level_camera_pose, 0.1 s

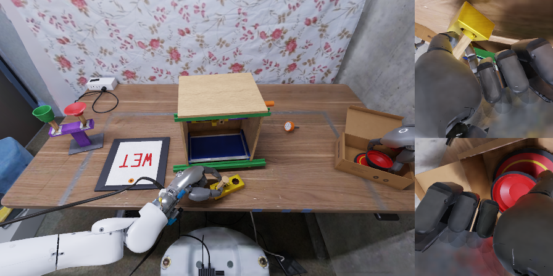R 616 558 402, 40 91 -1, 10 -5 -99, 82, tips -70 -118 229, -70 -222 228, -20 -142 134, -1 -145 130, 17 -145 120. L 38 568 311, 73 68 3, -6 1 100, 14, tips -71 155 213, -73 180 215, -35 150 115, -16 152 116, 7 157 113. Camera 609, -1 74 68, 100 1 0
R654640350540591499510495401082t500500500i500500500m500500500r500500500l500500500 L510642328573568503494501600014t500500500i500500500m500500500r500500500l500500500

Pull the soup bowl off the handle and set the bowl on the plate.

R654640351540592499510495401044 L509643327573569503495501600000
